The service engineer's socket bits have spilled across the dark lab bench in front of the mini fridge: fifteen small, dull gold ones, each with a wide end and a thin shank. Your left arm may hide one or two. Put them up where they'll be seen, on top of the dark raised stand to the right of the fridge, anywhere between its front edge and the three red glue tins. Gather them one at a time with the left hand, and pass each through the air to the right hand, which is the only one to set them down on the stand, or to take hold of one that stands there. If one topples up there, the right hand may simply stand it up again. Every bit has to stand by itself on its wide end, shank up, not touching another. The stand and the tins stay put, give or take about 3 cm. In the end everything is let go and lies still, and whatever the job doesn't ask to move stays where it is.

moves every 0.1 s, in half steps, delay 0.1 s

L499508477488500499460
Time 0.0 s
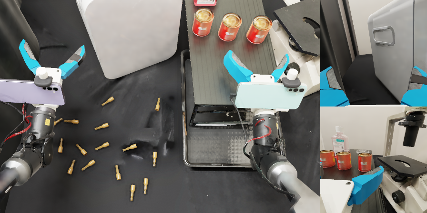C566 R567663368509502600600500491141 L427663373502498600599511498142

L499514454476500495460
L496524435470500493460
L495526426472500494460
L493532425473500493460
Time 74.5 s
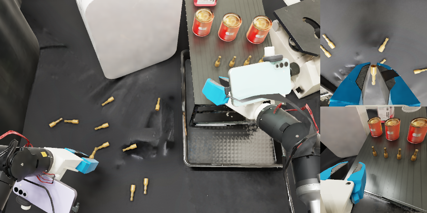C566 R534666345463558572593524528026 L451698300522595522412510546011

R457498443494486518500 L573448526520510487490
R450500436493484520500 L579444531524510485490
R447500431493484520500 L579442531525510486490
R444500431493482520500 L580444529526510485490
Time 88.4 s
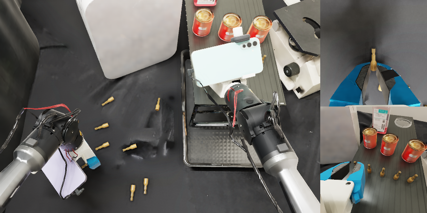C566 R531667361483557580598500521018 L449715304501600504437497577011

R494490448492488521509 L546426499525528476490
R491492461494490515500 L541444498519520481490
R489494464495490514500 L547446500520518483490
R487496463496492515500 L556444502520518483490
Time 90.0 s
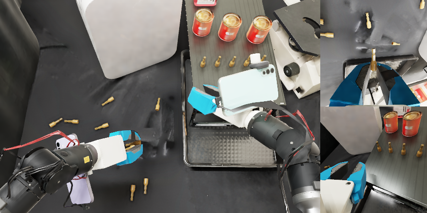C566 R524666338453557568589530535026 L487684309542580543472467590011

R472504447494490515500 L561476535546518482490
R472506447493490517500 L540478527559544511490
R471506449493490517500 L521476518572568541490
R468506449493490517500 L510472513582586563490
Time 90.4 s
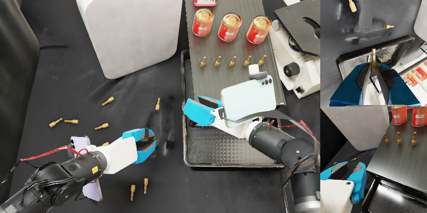C566 R520668331446556563584538538026 L495684312552568552487446583011

R468506449493490517500 L506476509586592571490
R467506451493490517500 L504480505587592574490
R467506451493490520500 L505478506586592576490
R464508451491488518500 L505478506586592576490
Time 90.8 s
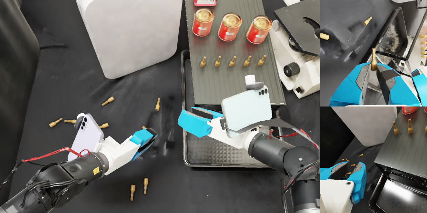C566 R516670324439555557579545540026 L495684312553566553549425544011

R465508457491488518500 L504478508580586569490
R471504466494490515500 L504478508560562550490
R474502471494492515500 L505478506551554542490
R475502477494492515500 L505480506545548536490
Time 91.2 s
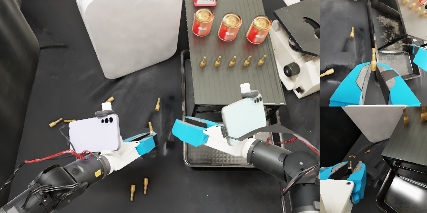C566 R512672318433553552574553542026 L495685312554566553582444487011

R477502478494492515500 L504480505545546536490
R478504479493492512500 L505480504541540533490
R484504485494496511500 L505480504529528521490
R484506485492496511500 L504482505535536526490
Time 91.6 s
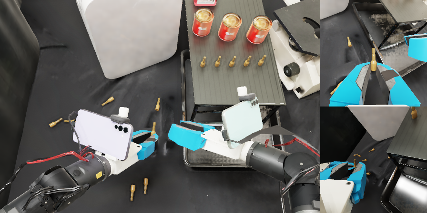C566 R509672316428550548570557544026 L494685312554566553584466457011

R482506487492494514500 L502482504545546536490
R479506485491492516500 L502482504554556545490
R482504487493494512500 L503482502539540531490
R487502490494498508500 L502480504525524516490
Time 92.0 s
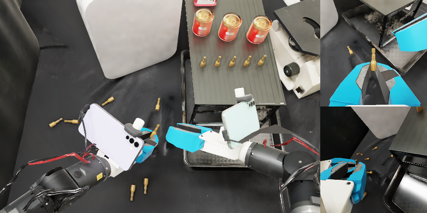C566 R507673314425549545566560544026 L494685312554566553574494433011

R492500494495498506500 L502480504512510504490
R492500494495500506500 L502480504508504499490
R494498495495500506500 L502480504505502496490
R492498494498500506500 L502480504504500495490
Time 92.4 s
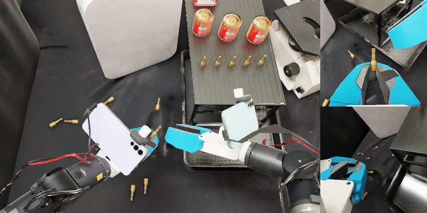C566 R507674314425548544565561544026 L494685312554566553569502427011

R494498495496500505500 L503484502
R495500496 L502488504
R497500498 L502492504
L500496503
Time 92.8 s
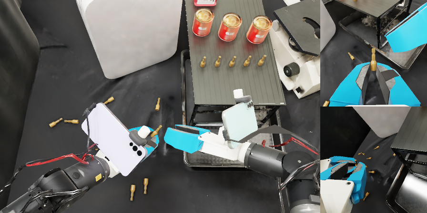C566 R506673314424548544564563544026 L494684312555565553568502427011

L500496503
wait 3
R481508509
R463516517
R459522525
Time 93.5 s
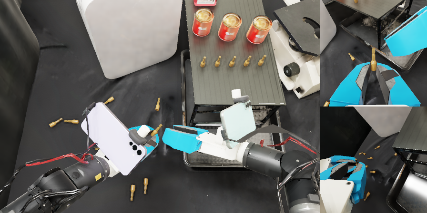C566 R504674314423547543563564544026 L494683312555564553568502427011

R469522529
R485514524504504498494
R495506516504502498494
R502502511
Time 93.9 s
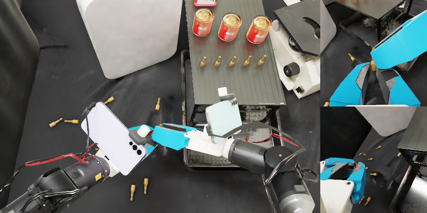C566 R498677316423547542563565543022 L494683312555564554568502427011

R504500508
R504498508
R502498507
R504498508504502498494
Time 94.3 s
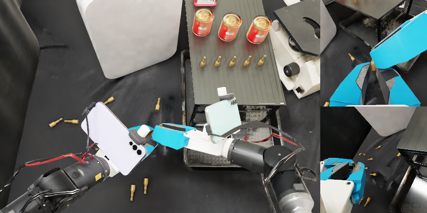C566 R498678316423547542563565543021 L494683312555564554568502427011

R504498505504502498494
R500498503
hold
hold
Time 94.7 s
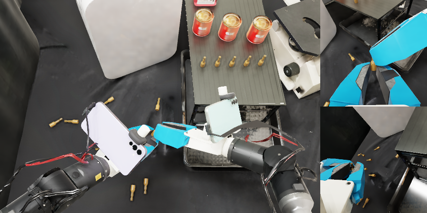C566 R499678317424548544564564543015 L494683312555564554568502427011

hold
R501498498500500500484
R501498498500500500484
R504502501500500500494
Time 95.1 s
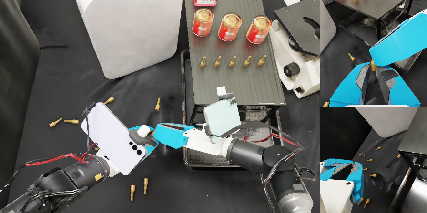C566 R498677317423547543563564544006 L494683312555564553568502427011

R504502501500500500495
R504502501500500500495
R504502501 L497502500502500501516
L497502500502500501516
L497502500500500500512
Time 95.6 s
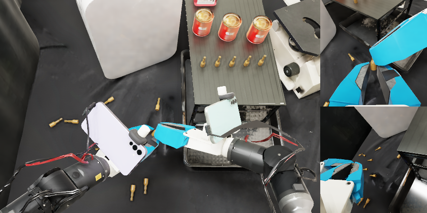C566 R498677317423547544563564544005 L495683312555564553568502427019

R495502496
R495502496
R495502496
R495500496
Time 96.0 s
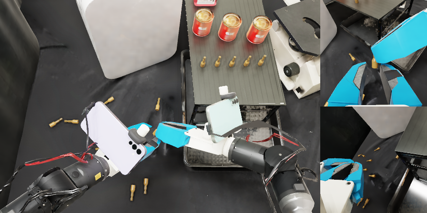C566 R499677318423547544564564543005 L494683313555564554569502427025

R505492496 L491490488
R515484496 L481480479
R532474507503506492495 L477480473492496501500
R546462519510514487495 L476490472482492504500
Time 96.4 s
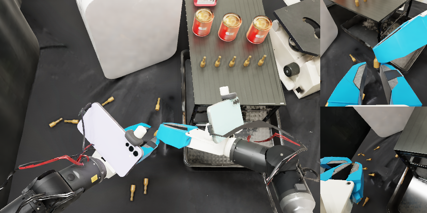C566 R500677317424548543564563543005 L493680311556563554569502427025

R559458531512518484495 L477500471475486504500
R569462538513520482495 L478504469470484503500
R577468544511520481495 L477512463470484503500
R579470544510518483495 L476518462472484504500
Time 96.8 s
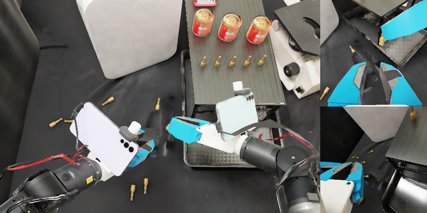C566 R509672321431552551572555541005 L490679307552569550574494433025

R579472544511518486495 L477528458472484504500
R576472539511516486495 L478530456472484504500
R574476535511514486495 L477532458474484505500
R574476535509512484495 L477532461475484507500
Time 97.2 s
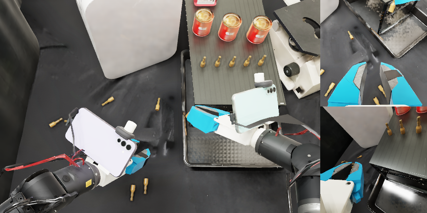C566 R522669327441555560581547536005 L487682301547577544580485441025

R575478536509510484495 L477534461476484505500
R576482539508510486495 L477536463478484506500
R576488539506510485495 L477540463478484506500
R576490539506512485495 L476544462478484509500
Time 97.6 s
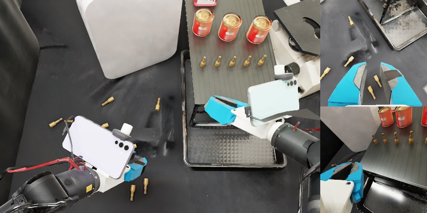C566 R534666333450556566586539533005 L485685295543581539584479451025

R576490539506512485495 L474550461477484511500
R579490541506512485495 L474552461477484511500
R582490543507514483495 L474556461476484512500
R584490545507514483495 L474558461476484512500
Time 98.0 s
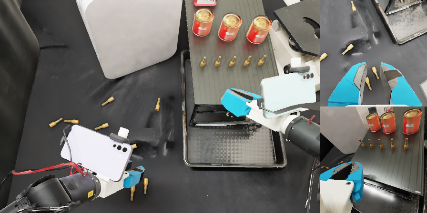C566 R545665338457558570590531529005 L483690290539585534588475460025

R584492547509516482495 L474560461476482512500
R586492549509516482495 L476560462475482514500
R588494550510518480495 L477560463475480514500
R583494549510516480495 L478556466475480514500
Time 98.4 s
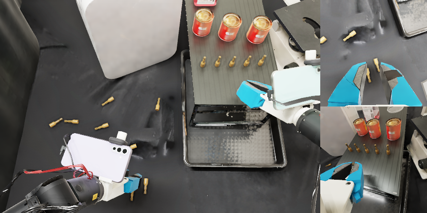C566 R556664344467559574594523524005 L481697286533590528592475472025

R564494538507514483495 L480546470480486513500
R555496533507514483495 L482540474482488511500
R549496531507514483495 L483536475483488510500
R546496532506514485495 L484534478484488511500
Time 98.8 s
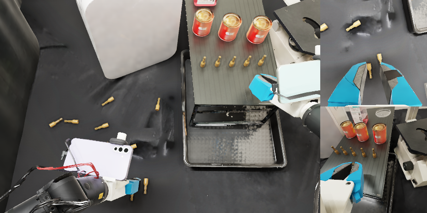C566 R565665348477559578597514518005 L479701284529593524595476480025

R539500529505512486495 L484532478484490511500
R532498524504510491495 L483530480486490512500
R528498523504510491495 L486526482487492510500
R525500521506510489495 L486522485487492508500
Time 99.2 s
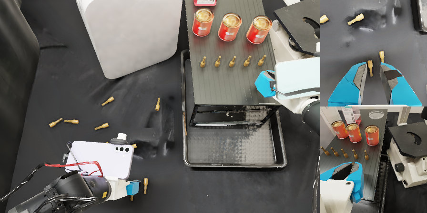C566 R570666352485559579599507514005 L479704283525594521596477486025

R522502521506512489495 L488520486488492509500
R522504521506512489495 L489520484488492509500
R520502517504510491495 L490518487488492509500
R518498513505508494495 L490514490490494507500
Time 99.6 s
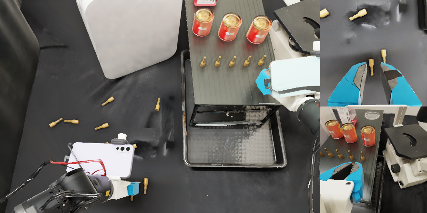C566 R571667354491558581599501510005 L478706282523596518597478490025

R513496510504506495495 L491510488492496507500
R511494508502504497495 L490508490494496505500
R510494507 L490508490494498505500
R510492507 L490508490494498505500
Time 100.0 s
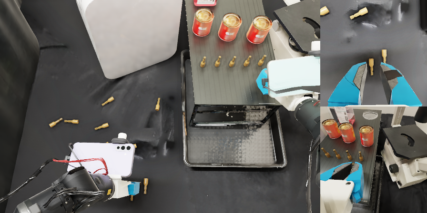C566 R572667354493558581600500509005 L479707282522596517597479492025

R508492506 L492508491496498505500
R506494505 L495504494
R505494504 L497502498
R502496504
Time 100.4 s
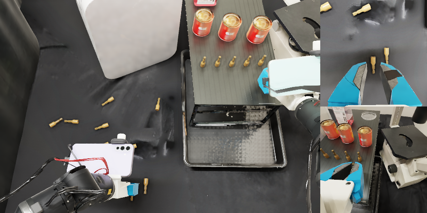C566 R573667355494558581600499508005 L477708281520597516598480494025

hold
hold
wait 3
R498506499 L505516504493500510500
R498512499 L508530509487500518500
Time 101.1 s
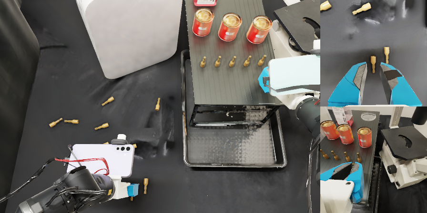C566 R573666355495557582600499507005 L478708280520597515598481494025

R500512500 L508526509488500516500
R498516499 L505526506489500514500
R497518498 L500524503490500513500
R497518498 L499526502490500513500
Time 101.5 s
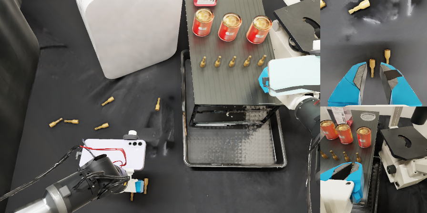C566 R574667356495557582600498507005 L480713282511599509599489495025

R497518498 L499522502492500511500
R497516498 L499518502493500510500
R497514498 L499516502494500508500
R497514498 L497516500494500508500
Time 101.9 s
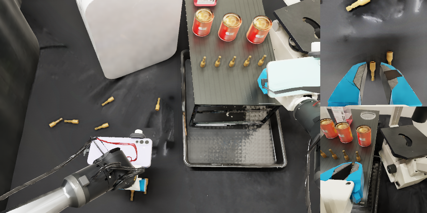C566 R574669356495557582600498507005 L480716282505600504600495495025

R497514498 L497516500494500508500
R497512498 L497512500495500506500
R497510498 L497506500
R497508498
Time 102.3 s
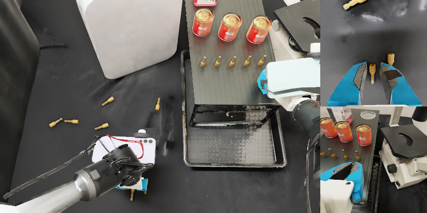C566 R574670356495557582600498507005 L480719282501600501600499495025

R495508496
R495508496
R497506498
R497506498
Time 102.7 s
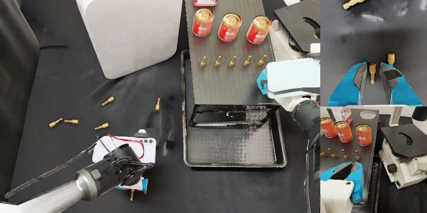C566 R574670356495557582600498507005 L480719282501600501600499495025

R497506498
R498506496
R498506496
R498506496
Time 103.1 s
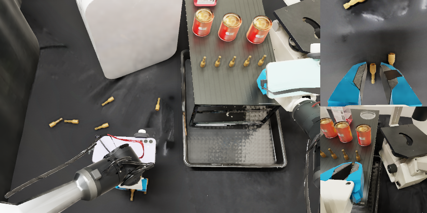C566 R574670356495557582600498507005 L480719282501600501600500495025

R498504496
R498504496
R497504498
R497504498
R497504498
R497504498
R498504499
R498504499
hold
R498504499
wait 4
R500502497500500500514 L500502500500500500486
R498502499500500500514 L500502500500500500486
R498502499500500500510 L500502500500500500488
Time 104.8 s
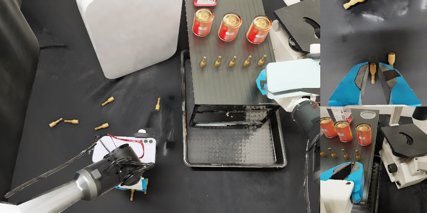C566 R573671355495558581600499507013 L480719282500600501600500495016

R504482508 L500502500500500500494
R510476510507502498500 L500502500500500500495
R508478509506502499500
R508480509
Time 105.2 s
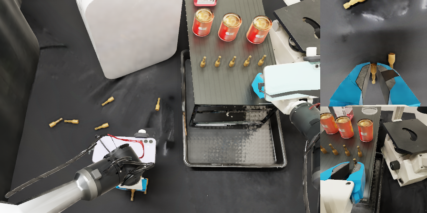C566 R572673354494559581600500508018 L480719282500600501600500495011

R506470489 L500484500
R504464471 L500466500
R490466453497494510500 L502450504507492490490
R479468445495484521500 L504442508516482482490
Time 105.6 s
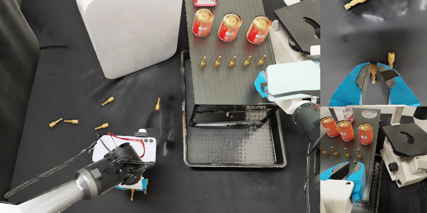C566 R573669353494558581600499508018 L480717282500600501600500495011

R458478442492480524508 L509430519522472474490
R442482444494478525508 L510428527523468469490
R432486447495480524505 L517422540525468466490
R428490449496480522500 L523418549525468463490
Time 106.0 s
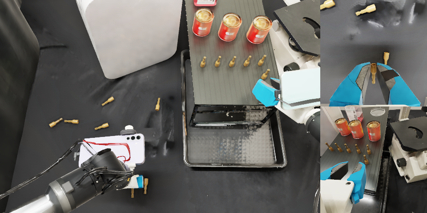C566 R568666345479559578598512517025 L480707284511599511599488508011

R450494463496488515500 L519440541519478474490
R449500465495488514500 L521440545517478473490
R447502464494490515500 L524436552518476469490
R454504468495492514500 L523442547517480473490
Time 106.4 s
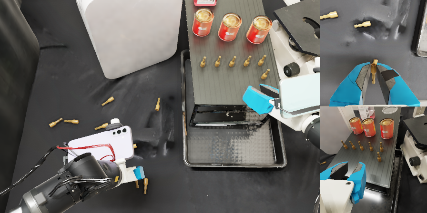C566 R560665339469559575595519524026 L483698289523595522594473520011

R447504464495492516500 L526438552517478470490
R441504462494490518500 L528434556518476466490
R449504468495492516500 L524444548514480471490
R445504467494492515500 L529442551515480466490
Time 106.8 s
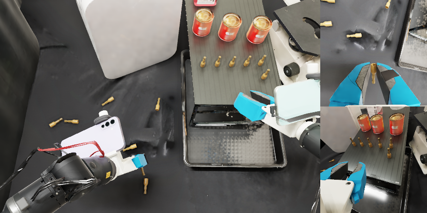C566 R553665335463558572593525528026 L486691297532589532587459528011

R436504462493490517500 L532442554516478462490
R427506458493488520500 L538444560517474453490
R421508456493488520500 L543448559517474450490
R418508457493486520500 L544462555516474447490
